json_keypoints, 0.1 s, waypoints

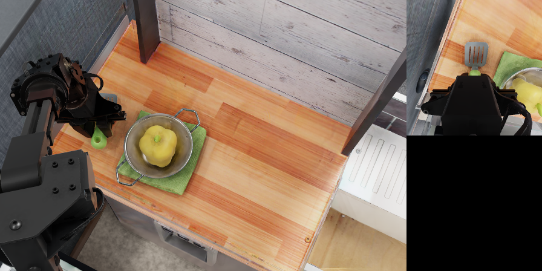R 254 178 33, 2 -16 -99, 44 -88 16, 19. Camera 64 -88 766, 32 16 -93, 46 -89 0
{"arm": {"points": [251.5, 197.8, 151.2, 245.8, 195.6, 29.8, 262.8, 161.3, 35.8]}}

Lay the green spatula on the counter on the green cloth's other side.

{"arm": {"points": [251.3, 198.7, 168.8, 249.2, 191.6, 48.4, 259.6, 170.6, 51.8]}}
